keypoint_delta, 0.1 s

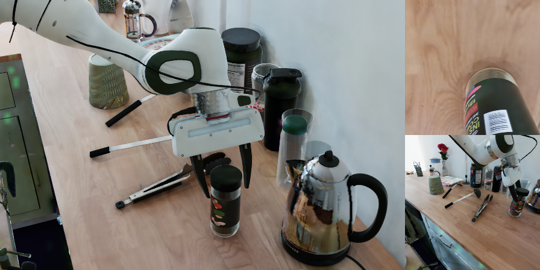R 52 773 891, 17 88 -44, 93 0 36, 86. Camera 893, 0 58 81, 100 0 0

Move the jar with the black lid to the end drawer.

R495513493500500501500499500
